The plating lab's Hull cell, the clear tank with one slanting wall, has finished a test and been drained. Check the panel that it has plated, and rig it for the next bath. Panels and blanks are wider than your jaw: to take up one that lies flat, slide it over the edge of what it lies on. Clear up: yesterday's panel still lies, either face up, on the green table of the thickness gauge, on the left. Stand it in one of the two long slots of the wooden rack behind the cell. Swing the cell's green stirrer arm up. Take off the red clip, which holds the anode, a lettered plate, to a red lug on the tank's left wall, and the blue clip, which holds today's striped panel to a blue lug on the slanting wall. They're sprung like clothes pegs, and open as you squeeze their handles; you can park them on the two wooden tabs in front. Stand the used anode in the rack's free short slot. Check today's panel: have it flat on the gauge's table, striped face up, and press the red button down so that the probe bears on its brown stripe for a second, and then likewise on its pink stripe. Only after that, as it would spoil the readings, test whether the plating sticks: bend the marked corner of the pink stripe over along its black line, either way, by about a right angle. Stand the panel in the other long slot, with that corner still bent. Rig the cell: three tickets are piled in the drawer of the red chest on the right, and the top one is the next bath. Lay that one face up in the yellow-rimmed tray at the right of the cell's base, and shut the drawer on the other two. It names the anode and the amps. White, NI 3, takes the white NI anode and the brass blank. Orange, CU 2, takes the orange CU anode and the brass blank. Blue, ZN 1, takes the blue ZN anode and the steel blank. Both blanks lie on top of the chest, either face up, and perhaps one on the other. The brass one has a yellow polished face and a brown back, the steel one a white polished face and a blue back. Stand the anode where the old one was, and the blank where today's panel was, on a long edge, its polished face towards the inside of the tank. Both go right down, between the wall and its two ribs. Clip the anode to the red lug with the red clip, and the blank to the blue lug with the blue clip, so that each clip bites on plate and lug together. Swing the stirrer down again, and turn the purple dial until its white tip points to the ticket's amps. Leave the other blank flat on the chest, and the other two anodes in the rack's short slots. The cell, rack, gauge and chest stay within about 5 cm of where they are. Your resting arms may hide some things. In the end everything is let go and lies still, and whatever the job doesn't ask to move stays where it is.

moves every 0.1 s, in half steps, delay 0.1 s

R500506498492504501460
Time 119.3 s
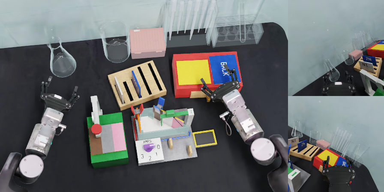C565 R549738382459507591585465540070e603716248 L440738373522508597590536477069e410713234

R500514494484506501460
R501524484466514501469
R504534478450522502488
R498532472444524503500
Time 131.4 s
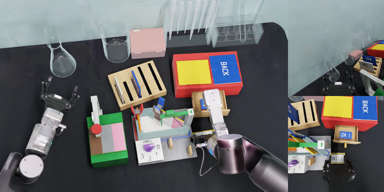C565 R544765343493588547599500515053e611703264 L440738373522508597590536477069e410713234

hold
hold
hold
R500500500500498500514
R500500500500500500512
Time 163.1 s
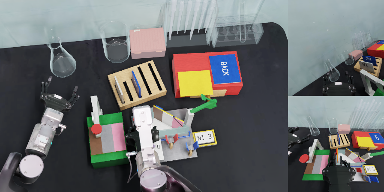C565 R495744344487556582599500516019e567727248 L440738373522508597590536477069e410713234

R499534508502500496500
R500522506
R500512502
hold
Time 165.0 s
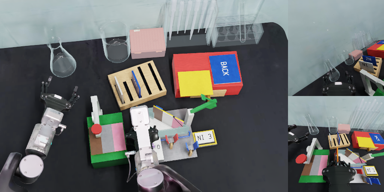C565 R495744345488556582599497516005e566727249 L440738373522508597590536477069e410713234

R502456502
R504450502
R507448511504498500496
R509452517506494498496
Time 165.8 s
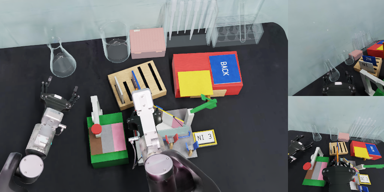C565 R495728353481551584597496525005e568724257 L440738373522508597590536477069e410713234

R468518600502486504496
R465544591496488506496
R477564564490490501496e498468552
R489564541490494499496e497476538
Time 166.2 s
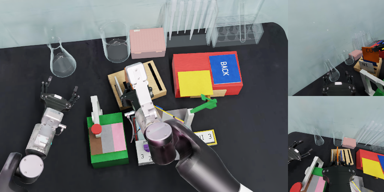C565 R488734371470550581594499535005e569718269 L440738373522508597590536477069e410713234

R496546522494498498496
R501532508
R496514500
R498506500
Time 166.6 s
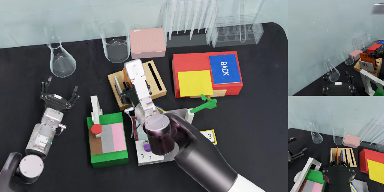C565 R487742375470554579593499536005e568716273 L440738373522508597590536477069e410713234

R498504498
R498502498
Re506496504
Re506496504
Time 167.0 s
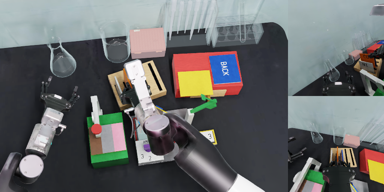C565 R487743375469554579593500537005e568716273 L440738373522508597590536477069e410713234

hold
hold
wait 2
R500506502
R500512502
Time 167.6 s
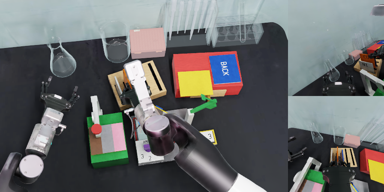C565 R487743375469553579593500537005e569715274 L440738373522508597590536477069e410713234

R500516500
R498514498
R498514498
R498514498
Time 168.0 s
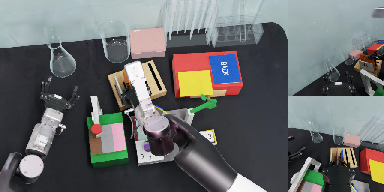C565 R487745375469553579593499536005e569715274 L440738373522508597590536477069e410713234

R498510498e507496507
R500508496e507496507
hold
hold
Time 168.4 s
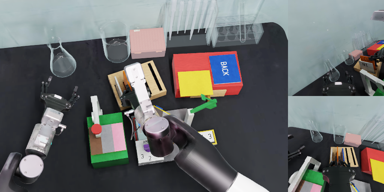C565 R487747375469554579593500537005e570715274 L440738373522508597590536477069e410713234

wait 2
R498506500
R498516502498500500496
R500522502496500498496
R498520502
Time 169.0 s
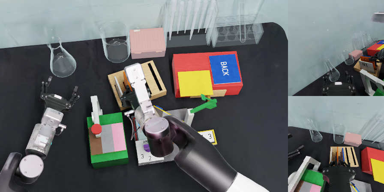C565 R487748375469554578593500537005e570715275 L440738373522508597590536477069e410713234

R498514500
R498508500498500500496
R500504500e503494508
Re503494508
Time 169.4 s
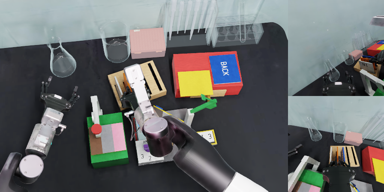C565 R487750375470555578593500536005e569715275 L440738373522508597590536477069e410713234

hold
hold
hold
hold
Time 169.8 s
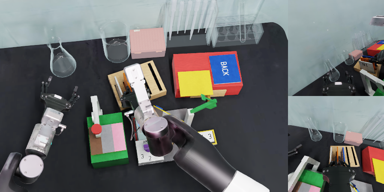C565 R487750376470555578593500537005e570714276 L440738373522508597590536477069e410713234

R498502498498500500514
R498502498498498500512
R498500500500498500509
hold
hold
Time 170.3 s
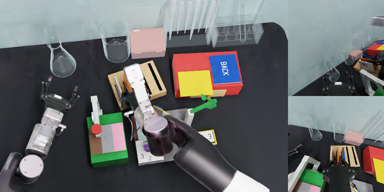C565 R487751375469556577593500537016e570714276 L440738373522508597590536477069e410713234

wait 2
R502484496
R505466490
R503456490
R501460490
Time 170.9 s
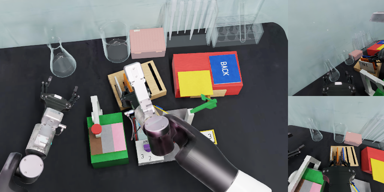C565 R487747374469556577593499537016e571714276 L440738373522508597590536477069e410713234

R497476492
R496488494502502500500
R487498491
R475502488
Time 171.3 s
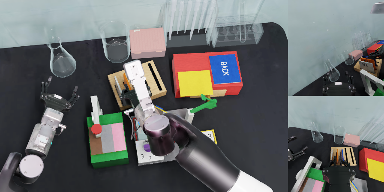C565 R487742373470555578593499537016e571714276 L440738373522508597590536477069e410713234

R469508489
R471514490e485494509
R481512492e493492509
R488504497
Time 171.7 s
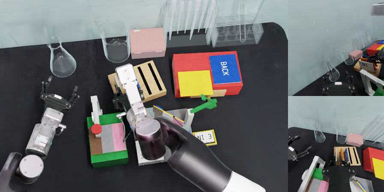C565 R482744371470555578593500537016e568714276 L440738373522508597590536477069e410713234

R496500500
hold
hold
hold
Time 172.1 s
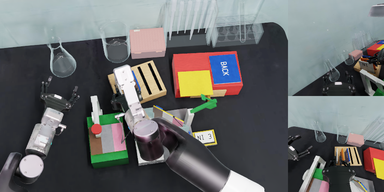C565 R481744371470555578593499537016e567713277 L440738373522508597590536477069e410713234

R498512504498500500500
R496526506
R496534506
R496534506
R498522504
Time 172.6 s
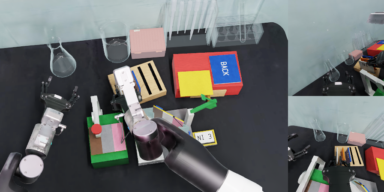C565 R481749372470556577593500536016e566713277 L440738373522508597590536477069e410713234

R498512502
hold
Re503492508
Re503492508
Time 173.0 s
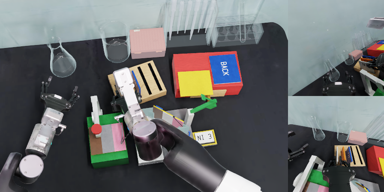C565 R480751373470556577593500537016e566713277 L440738373522508597590536477069e410713234

hold
hold
hold
R502500500500500498485
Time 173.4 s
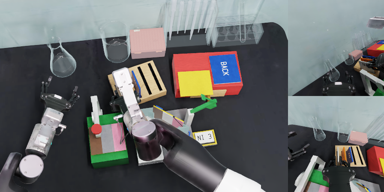C565 R480751373470556577593500537016e566712278 L440738373522508597590536477069e410713234

R502500500500500498485
R500500500500500500492
hold
hold
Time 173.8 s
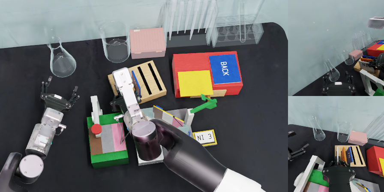C565 R480751373470556577593499537005e566712278 L440738373522508597590536477069e410713234

hold
R500490500
R500478500
R500464500
R498456502
R503434492504502502496
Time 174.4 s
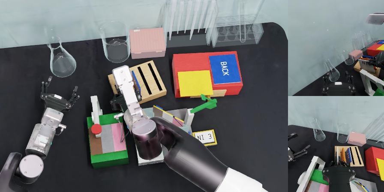C565 R480747372470556577593499537005e567712278 L440738373522508597590536477069e410713234

R507416485508504505496
R523404460509506509496
R541408439509508509496e542518473
R554438432504512504496e539524463
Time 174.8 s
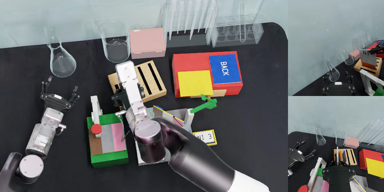C565 R484731368472551581595500533005e570713277 L440738373522508597590536477069e410713234

R557466434500514500496
R545498439494516500496
R533516444490518499496
R510534447490514499496e468536443
